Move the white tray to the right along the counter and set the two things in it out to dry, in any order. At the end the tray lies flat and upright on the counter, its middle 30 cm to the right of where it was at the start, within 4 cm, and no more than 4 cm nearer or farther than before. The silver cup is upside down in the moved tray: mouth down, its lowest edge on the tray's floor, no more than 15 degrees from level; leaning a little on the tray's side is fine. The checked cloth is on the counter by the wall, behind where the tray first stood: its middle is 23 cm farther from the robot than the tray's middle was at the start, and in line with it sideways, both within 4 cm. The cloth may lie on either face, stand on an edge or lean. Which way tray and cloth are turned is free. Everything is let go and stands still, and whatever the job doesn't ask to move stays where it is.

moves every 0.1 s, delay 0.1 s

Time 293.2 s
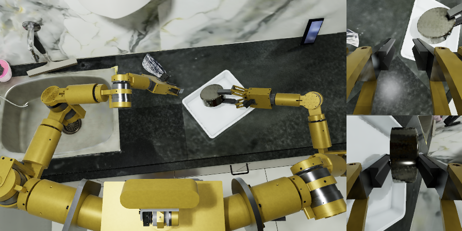C572 R551801374418551526459416535043e651775291 L503783380550582528575475439029e393728345

R499514499515493496490
R499515499508496498490
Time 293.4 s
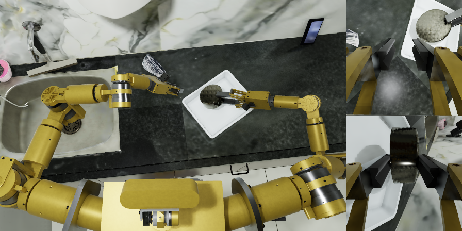C572 R551803375418550528455413521043e650777288 L503783380550582528575475439029e393728345

R500516499504498499490
R500515499
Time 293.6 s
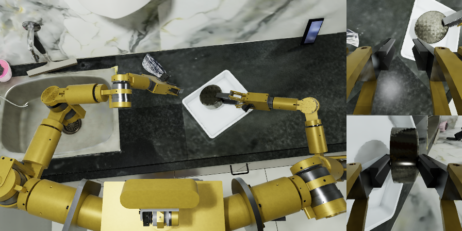C572 R551806375418549529453413517043e649778286 L503783380550582528575475439029e393728345

R499513499
R499510499
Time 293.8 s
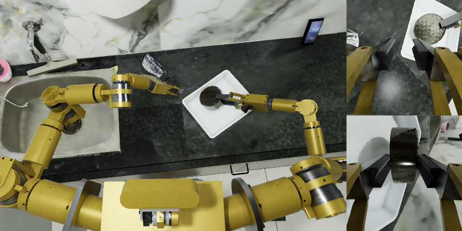C572 R551809375418549529454413517043e648779285 L503783380550582528575475439029e393728345

R500509500498500497514
R500509500497500495512
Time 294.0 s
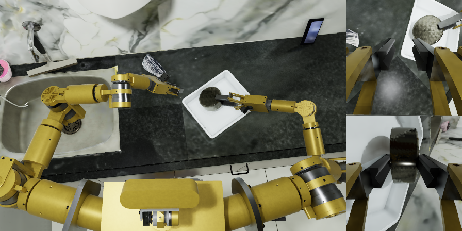C572 R551811375419551528453414519044e648779286 L503783380550582528575475439029e393728345

R499508501498500494523
R499508501498500493516
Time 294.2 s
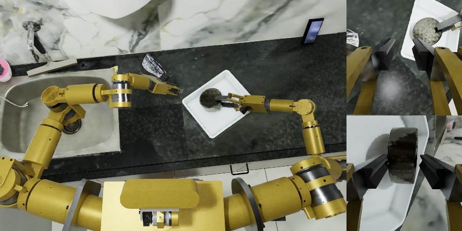C572 R551814375421555527449417521058e648778288 L503783380550582528575475439029e393728345

R499507501499499493521e506491513
R499506501499499494514e506492512
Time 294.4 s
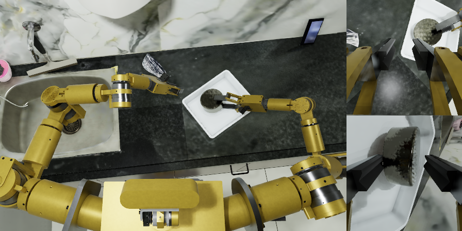C572 R551816375424560526444420522071e649776290 L503783380550582528575475439029e393728345

R500505500499500496519
R500502501499500497513
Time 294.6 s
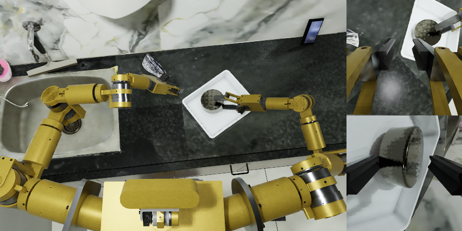C572 R551817375426563525441422522082e649775292 L503783380550582528575475439029e393728345

R500501500499500498508
hold
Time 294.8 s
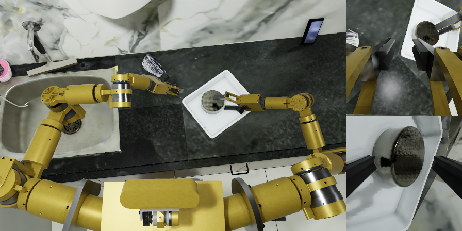C572 R551817375427564525440423523089e649775293 L503783380550582528575475439029e393728345

hold
hold
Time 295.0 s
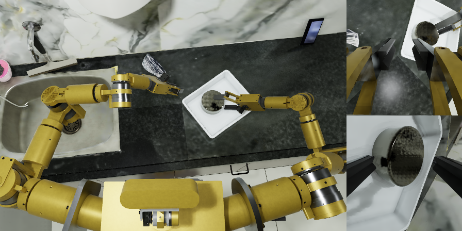C572 R551817375427564525440423523089e650775293 L503783380550582528575475439029e393728345

R505496498
R509493497
R511477497
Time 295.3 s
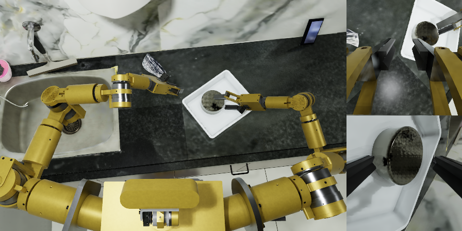C572 R552816374427564525440423522089e651773294 L503783380550582528575475439029e393728345

R511460496
R511455498
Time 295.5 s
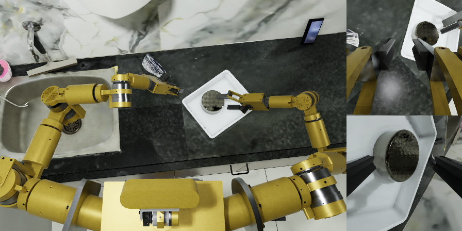C572 R555807373427564524440423524089e654770295 L503783380550582528575475439029e393728345

R511455499
R509467500
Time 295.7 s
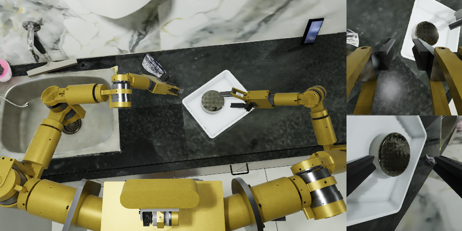C572 R556800372427564524440423524089e657767297 L503783380550582528575475439029e393728345

R506481501
R503491500
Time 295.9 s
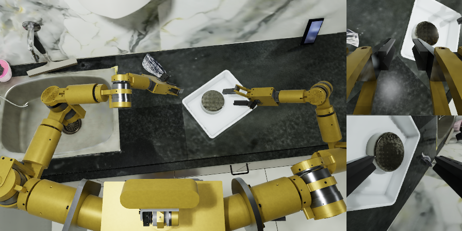C572 R558794372428564525440424523089e659764299 L503783380550582528575475439029e393728345

R501497500
hold
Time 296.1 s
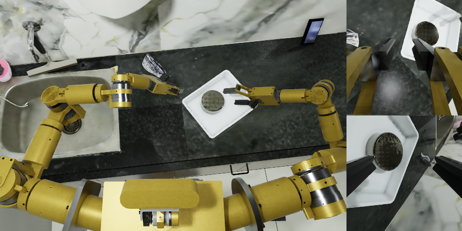C572 R558793372428564525440424523089e660764300 L503783380550582528575475439029e393728345

hold
hold
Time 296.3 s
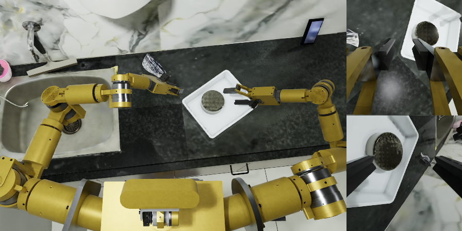C572 R558793372428564525440424523089e660763300 L503783380550582528575475439029e393728345

hold
hold
